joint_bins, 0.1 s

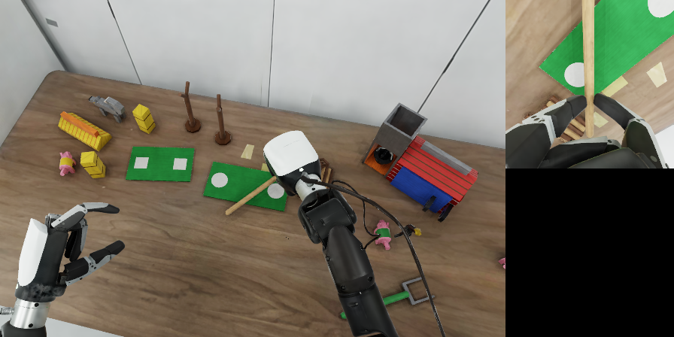R joints -36 -7 23 12 -78 -9 37, 540 -15 50, 21 -3 -98, 66 74 12, 7, tips -6 143 174, -4 169 169, -12 129 110, -34 125 105, -51 127 109. L joints 23 13 12 -41 23 -4 -7, 313 218 197, 50 -83 -25, 65 17 74, 50, tips 56 120 171, 51 191 164, 41 132 105, 62 129 97, 78 128 96. Camera 169 -42 764, 46 10 -88, 22 -98 0

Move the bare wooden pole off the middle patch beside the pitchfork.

129 114 137 119 134 126 119 0 128 128 128 128 128 128 128 128 128 128 128 128 128 128 128 128 128 128 128 128 128 128 125 128 128 128 128 128 128 128 128 128 128 128 128 128 128 128
